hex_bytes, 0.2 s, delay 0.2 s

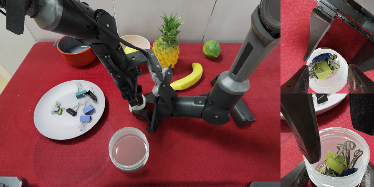R -9 433 268, -84 44 31, 35 1 94, 51. L -13 379 272, 34 94 -2, 24 -10 -97, 39. Camera 458, -1 81 59, 100 1 0

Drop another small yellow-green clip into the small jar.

80080080080080080087C7027CF73C8077948459C6
